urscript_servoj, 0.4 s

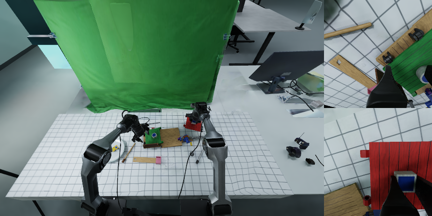R joints 5 134 -121 -6 66 21, 515 -260 85, 18 -2 -98, -25 -97 -3, 30. L joints -21 116 -92 -12 65 -69, 382 99 83, 1 -24 -97, 79 -59 15, 60. Camera -58 -43 899, 65 2 -76, 2 -100 -1
servoj([0.0869, 2.3361, -2.1172, -0.0989, 1.1516, 0.3592]) # right
rq_move(178) # right
servoj([-0.3669, 2.0211, -1.5977, -0.2050, 1.1279, -1.2104]) # left
rq_move(101) # left

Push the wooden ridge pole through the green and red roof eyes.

servoj([0.2168, 2.2458, -2.0197, -0.0853, 1.1351, 0.3416]) # right
rq_move(255) # right
servoj([-0.3545, 1.9645, -1.4925, -0.1569, 1.0842, -0.9769]) # left
